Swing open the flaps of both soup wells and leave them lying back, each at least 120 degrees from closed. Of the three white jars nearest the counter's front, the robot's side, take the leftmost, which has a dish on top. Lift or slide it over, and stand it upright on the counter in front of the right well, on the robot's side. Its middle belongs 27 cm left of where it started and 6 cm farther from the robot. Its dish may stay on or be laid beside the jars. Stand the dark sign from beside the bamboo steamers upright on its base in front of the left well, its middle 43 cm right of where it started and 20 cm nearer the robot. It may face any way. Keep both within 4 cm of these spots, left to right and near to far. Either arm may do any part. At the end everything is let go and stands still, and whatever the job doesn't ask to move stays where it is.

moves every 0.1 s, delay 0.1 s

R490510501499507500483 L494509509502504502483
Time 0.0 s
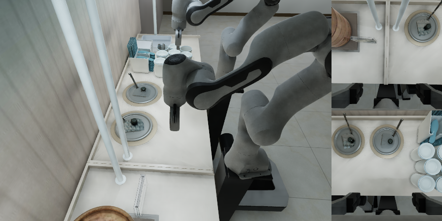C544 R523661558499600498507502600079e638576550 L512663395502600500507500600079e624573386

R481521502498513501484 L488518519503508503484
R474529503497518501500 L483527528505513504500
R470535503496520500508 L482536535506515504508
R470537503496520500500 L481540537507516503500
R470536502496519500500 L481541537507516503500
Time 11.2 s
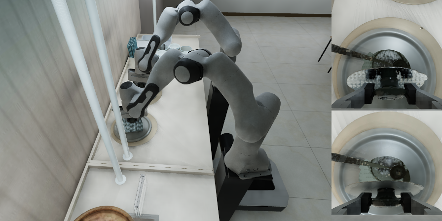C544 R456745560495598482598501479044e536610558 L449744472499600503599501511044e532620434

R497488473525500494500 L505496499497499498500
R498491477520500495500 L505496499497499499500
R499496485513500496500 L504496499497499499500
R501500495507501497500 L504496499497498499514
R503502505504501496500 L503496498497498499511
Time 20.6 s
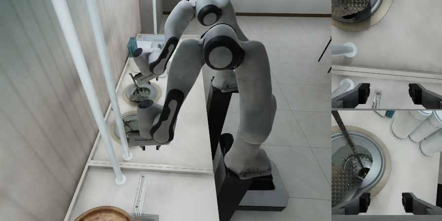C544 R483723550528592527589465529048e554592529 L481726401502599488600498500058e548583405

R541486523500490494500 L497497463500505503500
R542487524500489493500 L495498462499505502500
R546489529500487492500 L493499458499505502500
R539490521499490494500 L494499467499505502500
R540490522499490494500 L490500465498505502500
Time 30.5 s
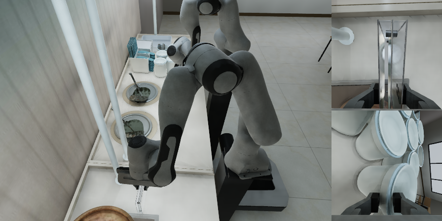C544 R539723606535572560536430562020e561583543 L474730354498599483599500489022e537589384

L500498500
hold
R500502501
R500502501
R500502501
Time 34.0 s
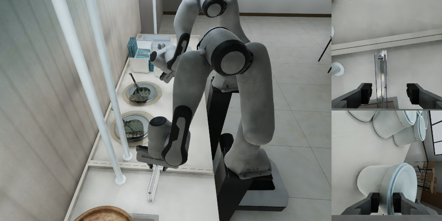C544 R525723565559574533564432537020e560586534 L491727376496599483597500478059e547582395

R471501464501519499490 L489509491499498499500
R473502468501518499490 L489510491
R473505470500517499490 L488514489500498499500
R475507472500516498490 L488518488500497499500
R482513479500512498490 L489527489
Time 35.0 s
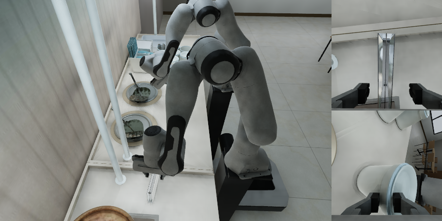C544 R514728551566573520570431520020e551594529 L488737369499598483598498481059e538588393

R495502495498504500490 L493520499
R496502495498503500490 L493513501
R496502495499503500490 L494510501
R496502494499503500490 L495510501
R496502495499503500533 L496510500
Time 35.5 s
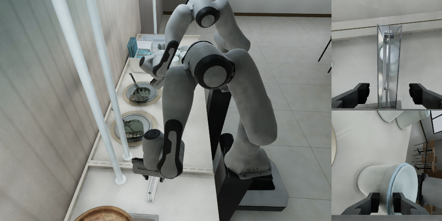C544 R513729551566573519570432520020e551595529 L486739369498598483598498481059e534592393

R498501496499502500533 L498508500
R499501498499501500532 L499505500
R501501500500500500511
R502502501
R502502501 L500498500
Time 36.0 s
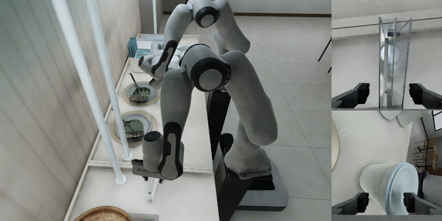C544 R512729550566573516571432519053e550595529 L486742369498598483598499482059e532594393

R502502501 L500497500
R493490499 L501498500
R485478497 L501498500
R480465495 L501498500
R479458496 L501498500
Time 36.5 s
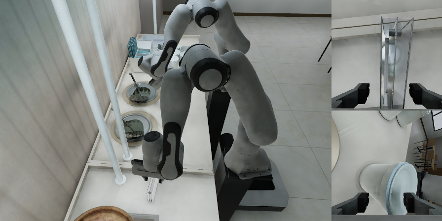C544 R510726549567573516570431519053e551595530 L486742369498598483598499482059e532594393

R483456498 L501498500
R487459501 L501498500
R493469502 L501498500
R496474503 L501498500
R498478503 L501498500
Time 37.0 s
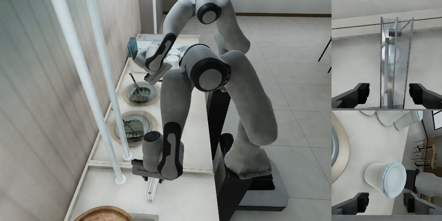C544 R505715547567573514571432519053e553592532 L486742369498598483598499482059e532594393

R498479503 L501498500
R498480503 L501498500
R498480503 L501498500
R498480503 L502499500
R498481503 L502499500
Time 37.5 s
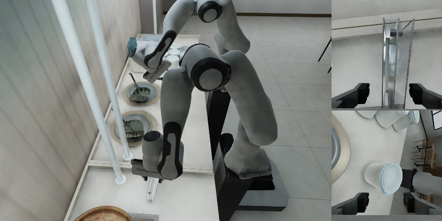C544 R503711547567573514570432519053e555590532 L485741369497598483598500482059e533594393

R499482503 L502500500
R500485503
R501487503
R501489504502498500500
R501490504502498500500
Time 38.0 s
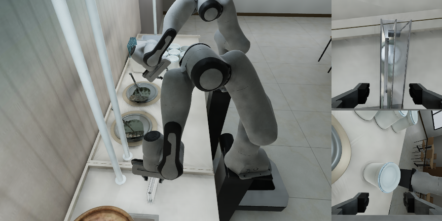C544 R503709547567573514571432519053e555589533 L486742369497599483598499482059e533594393

R501491504502498501500
R501492504502498501500
R501492503
R502494501
R503496500
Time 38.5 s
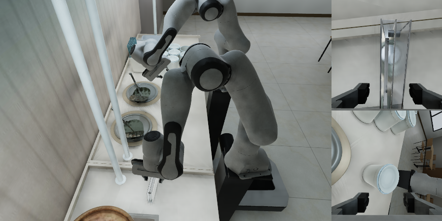C544 R502707548566573516570432519053e556589533 L486741369497599483598499482059e533594393

R503499500
R504501500
R503502501
R502502501
hold
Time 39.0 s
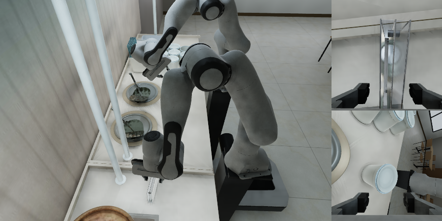C544 R503707548567573517570431519053e557588533 L486741369498599483598499482059e533594393

hold
R498501499
R498501499
R498501499
R498501500
R498501500
R498501500
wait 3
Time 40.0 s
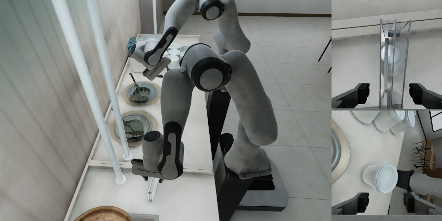C544 R503707548566573516571432519053e557588533 L486741369498599483598499482059e533594393

hold
L500500500500500500460
L500500500500500500460
L500500500500500500460
L500500500500500500477
L500500500500500500479
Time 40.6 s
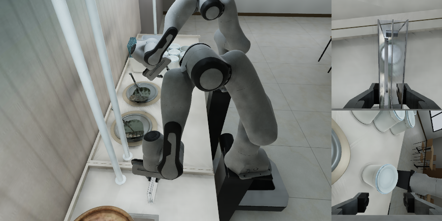C544 R503707548566573516571432519053e557588533 L486741369498599483598499482022e534593393

L500500500500500500479
L500500500500500500479
L503488499
L506476499
L508464499
L510454499
L509461501
L508471502
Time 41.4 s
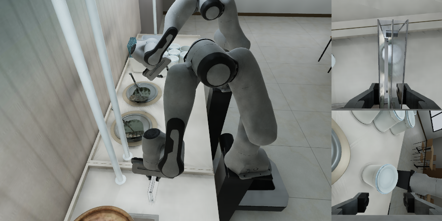C544 R503707548566573516571432519053e557588533 L487734368499598483598498483022e538589392

L507483503
L505491502
L504495502
L502495502
L500495501
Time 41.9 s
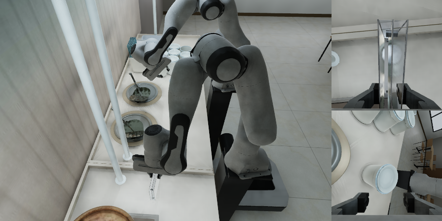C544 R503707548566573516571432519053e557588533 L489731368499599483598498482022e543584392

L499495501
L499496501
hold
hold
hold
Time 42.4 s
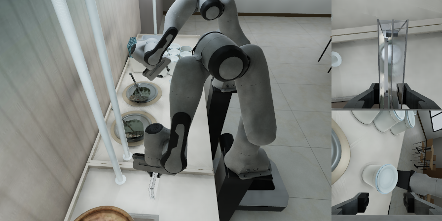C544 R503707548566573516571432519053e557588533 L489729368498599483598499481022e544584392

hold
hold
hold
hold
hold
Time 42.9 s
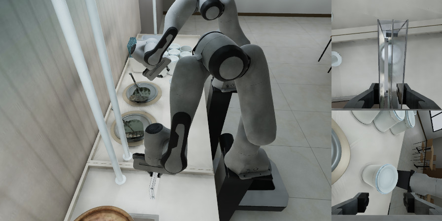C544 R503707548566573516571432519053e557588533 L489729368498599483598499482022e544583393

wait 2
L508502512500502500490
L516502525500504500490
L523501536500505500490
L527500543500506501490
L529498544500506501490
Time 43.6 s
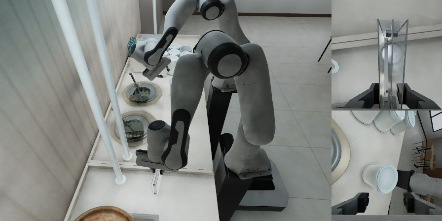C544 R503707548566573516571432519053e557588533 L494730377498598482597498477022e545583397

L522496532501504501490
L521495530501504502490
L521495530501504502490
L523495535501505502490
L519496529501504501490
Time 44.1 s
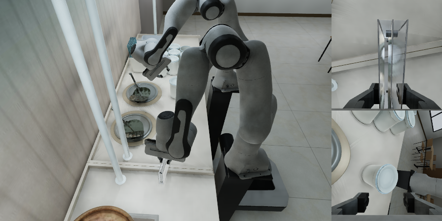C544 R503707548566573516571432519053e557588533 L502730390497598482596498471022e550582405

L519496532501504501490
L519496533501504501490
L520496537501504502490
L516496530502503502490
L517497533502504501490
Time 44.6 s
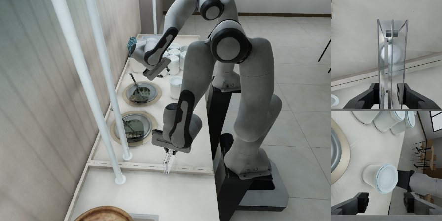C544 R503707548566573516571432519053e557588533 L509730403496598482594498466022e555580412

L517497534502504501490
L518497538501504501490
L515497531501503501490
L515498533501503501490
L515499534501503501490
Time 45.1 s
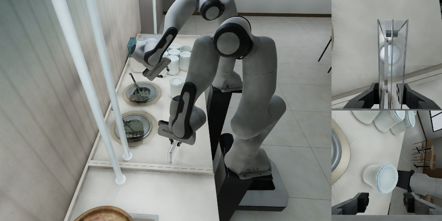C544 R503707548566573516571432519053e557588533 L516730416494598483591498459022e561580417

L516500538501503500490
L513500531e508499506
L513502534501502500490
L511504537500503499490
L511505543500504499490
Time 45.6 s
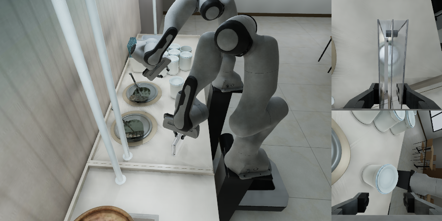C544 R503707548566573516571432519053e557588533 L521731428493599485590500456022e565580421

L507505536499504499490
L507507538499504500490
L507510539498504500490
L508513544498504500490
L506514536498503499490
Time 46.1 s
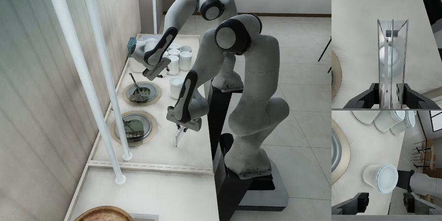C544 R503707548566573516571432519053e557588533 L526731443492599486586500450022e567581425

L507516538498503499490
L507518539498503499490
L505516531
L503522523
L500527514
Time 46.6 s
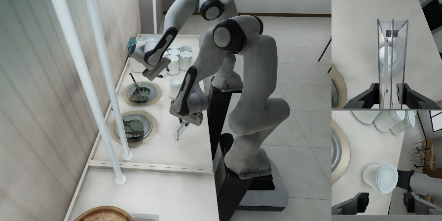C544 R503707548566573516571432519053e557588533 L529734455491599487584500445022e569584431

L498527507
L497525505
L497519505
L497514505
L498510505
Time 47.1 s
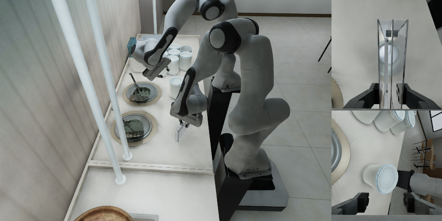C544 R503707548566573516571432519053e557588533 L529740455491598484583498445022e567588436

L498508505
L498507504501500500539
L498505502501500500539
L498503500500501500537
L500502498500501499516
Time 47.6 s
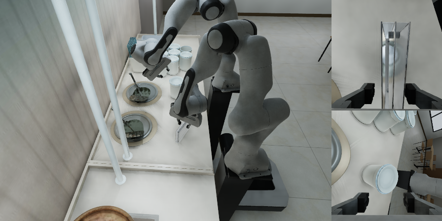C544 R503707548566573516571432519053e557588533 L529741457491599485585500447061e566590438

L501502498
L501502498
L501501498
L502486501
L503471504
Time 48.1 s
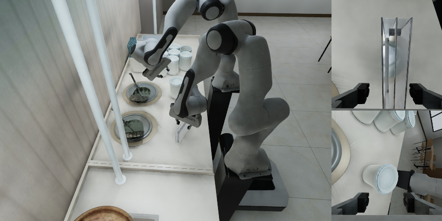C544 R503707548566573516571432519053e557588533 L529742456492599485584499446060e567588436

L504448505
L506428505
L508421502
L511423498
L512444493
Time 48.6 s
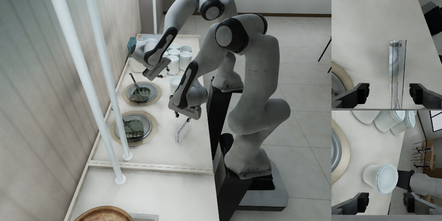C544 R503707548566573516571432519053e557588533 L527724461491599486584500446060e572580427

L512465489
L511482487
L509492488
L508495490
L506495491
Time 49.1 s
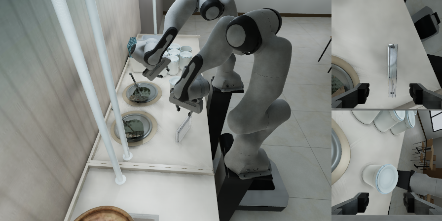C544 R503707548566573516571432519053e557588533 L529717460492599487584499446060e576574416

L505494494
L504494496
L502495498
L501497499
hold
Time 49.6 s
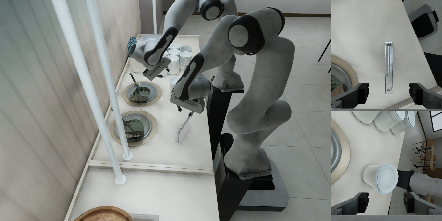C544 R503707548566573516571432519053e557588533 L530715459492599485584499446060e577573414

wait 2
L499502501
L499502501
L499502501
L499502501
L499502501
L499502501
L499502501
L499502501
L499502501
L499502501
L499501501
L499500502
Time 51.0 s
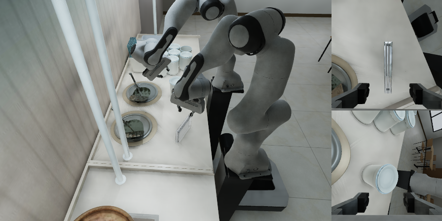C544 R503707548566573516571432519053e557588533 L530716458492599485584499446060e577573413

L499500502
L499500502
hold
hold
hold
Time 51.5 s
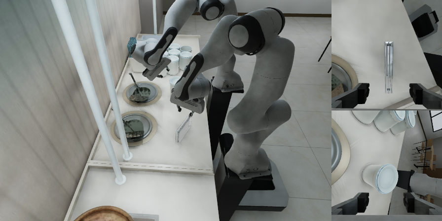C544 R503707548566573516571432519053e557588533 L530716459492599485584499446060e577573414

done
